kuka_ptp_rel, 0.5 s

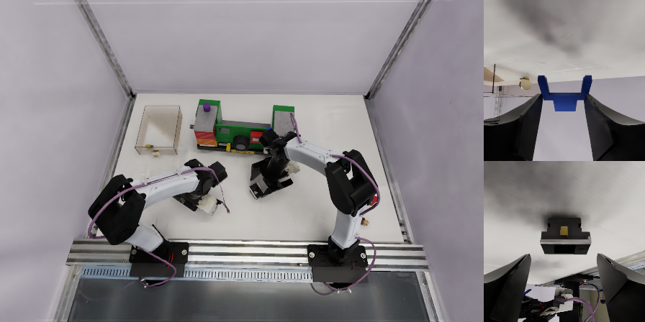R joints 36 107 74 -55 -14 95, 236 -43 56, -12 21 -97, -86 -52 -1, 78. L joints -44 85 48 -61 -28 70, 211 254 78, 23 43 -87, -90 45 -2, 49. Camera -173 12 956, 50 1 -87, 2 -100 -1

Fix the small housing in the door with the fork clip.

R: GRIP(78.2)
L: PTP_REL {A1 -13.81, A2 3.96, A3 3.80, A4 -1.51, A5 -7.63, A6 -6.92}
L: GRIP(6.6)
